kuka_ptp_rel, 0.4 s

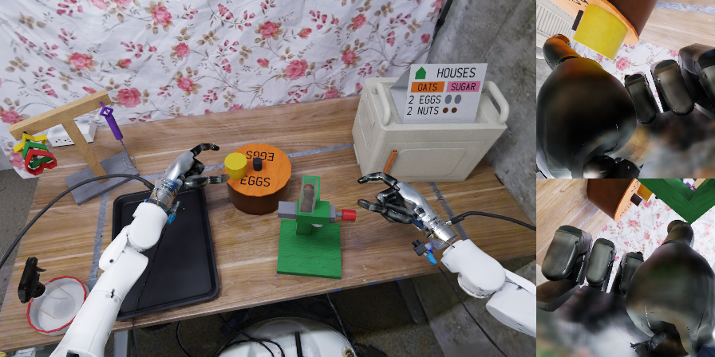R joints -94 -60 3 -117 31 16 -13, 467 -196 218, 34 94 -3, -93 34 15, 52, tips -2 -141 241, -3 -207 242, 9 -149 145, 31 -153 139, 49 -153 126. L joints 36 41 34 -76 -4 -17 -1, 656 134 157, 18 -90 -40, 98 20 0, 89, tips -43 124 228, -47 229 225, -17 158 128, 3 162 122, 21 171 111. Camera 48 100 885, 60 -10 -80, -16 -99 0

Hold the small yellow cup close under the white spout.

R: PTP_REL {A1 -17.23, A2 -0.29, A3 14.71, A4 -7.08, A5 -9.91, A6 2.56, A7 -0.25}
R: GRIP(47.5)
R: SET_thumb({thumb_x 0.7, thumb_y -2.1, thumb_z -0.4})
R: SET_index({index_x 0.9, index_y 2.8, index_z -0.2})
L: PTP_REL {A1 0.16, A2 0.05, A3 0.00, A4 -0.18, A5 -0.24, A6 0.18, A7 0.03}
L: GRIP(87.6)
